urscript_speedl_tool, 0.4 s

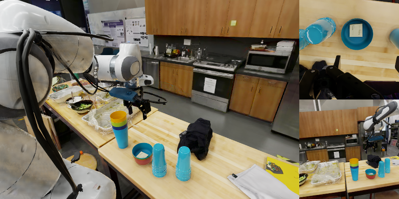R -81 415 651, 1 100 -1, -80 1 60, 87. Camera 706, -2 45 90, 100 6 0

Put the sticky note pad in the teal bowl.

speedl(in_tool([0.000, 0.001, 0.000, 0.00, 0.00, 0.00]), a=5)
rq_move(1)
